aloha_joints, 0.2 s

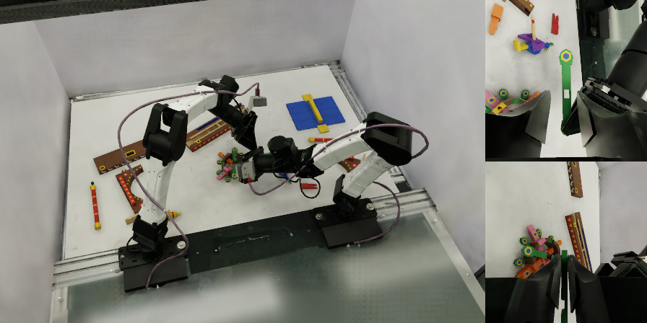R joints 62 71 21 30 0 -60, 201 -5 132, 46 82 -34, 58 1 81, 8. L joints -41 120 102 -59 58 33, 231 -63 155, -46 -72 -52, -81 9 59, 37. Camera -595 162 1148, 61 -14 -78, -22 -98 0
[-0.708, 2.102, 1.775, -1.027, 1.015, 0.569, 0.43, 1.073, 1.235, 0.371, 0.517, 0.007, -1.038, 0.09]

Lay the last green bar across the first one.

[-0.742, 2.098, 1.753, -0.980, 1.000, 0.532, 0.43, 1.068, 1.235, 0.371, 0.518, 0.013, -1.037, 0.00]
